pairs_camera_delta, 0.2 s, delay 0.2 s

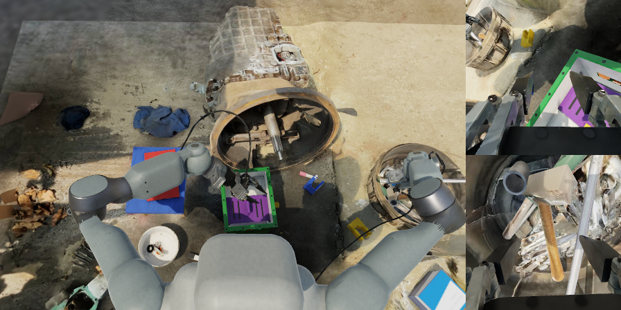R 709 143 1479, 33 35 88, -2 -93 38, 72. L 101 153 1333, 75 48 46, -62 76 22, 45. Camera 1583, -1 -38 -93

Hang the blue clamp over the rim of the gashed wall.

R: position x=-26 y=-33 z=-81 rotation rx=+0.0 ry=-0.2 rz=-0.2 grip=+1 | L: rotation rx=-0.1 ry=+0.0 rz=+0.0 grip=+1
